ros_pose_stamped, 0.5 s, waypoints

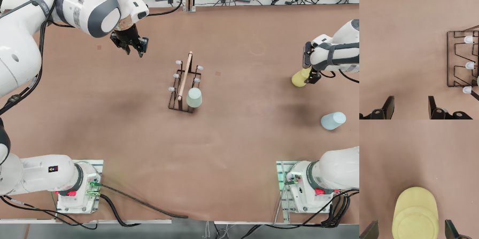R 490 -582 72, 1 0 -100, 98 -21 1, 84. L 465 225 320, 0 0 -100, -23 -97 0, 46. Camera -42 32 1050, 30 2 -95, -1 -100 -3
right_pose: {position: {x: 0.4897, y: -0.5819, z: 0.0717}, orientation: {x: 0.778, y: 0.628, z: 0.005, w: 0.002}}
right_gripper: {position: 0.0842}
left_pose: {position: {x: 0.4646, y: 0.2245, z: 0.3196}, orientation: {x: 0.993, y: -0.116, z: -0.002, w: 0.000}}
left_gripper: {position: 0.0464}

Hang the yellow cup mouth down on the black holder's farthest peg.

right_pose: {position: {x: 0.4939, y: -0.5806, z: 0.0643}, orientation: {x: 0.786, y: 0.619, z: -0.001, w: 0.002}}
right_gripper: {position: 0.0845}
left_pose: {position: {x: 0.4644, y: 0.2249, z: 0.3190}, orientation: {x: 0.993, y: -0.118, z: -0.001, w: -0.003}}
left_gripper: {position: 0.0463}
